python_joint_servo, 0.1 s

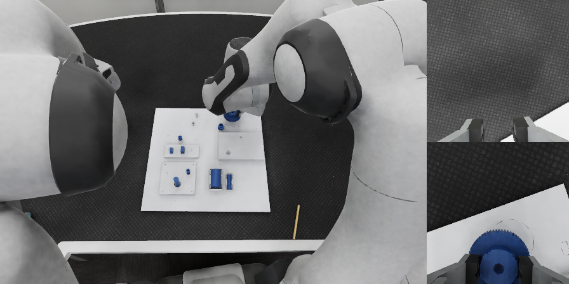R joints 11 29 1 -125 3 155 84, 545 -136 59, 0 3 -100, -49 -87 -2, 32. L joints -60 16 61 -136 -23 142 10, 502 270 172, 0 0 -100, 81 -59 0, 24. Camera -11 13 809, 51 -8 -86, -14 -99 0
right.servo_j([0.189, 0.514, 0.014, -2.181, 0.049, 2.706, 1.459])
right.gripper.move(0.032)
left.servo_j([-1.040, 0.285, 1.059, -2.372, -0.402, 2.470, 0.168])
left.gripper.move(0.024)

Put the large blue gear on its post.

right.servo_j([0.190, 0.497, 0.079, -2.142, 0.106, 2.624, 1.462])
right.gripper.move(0.021)
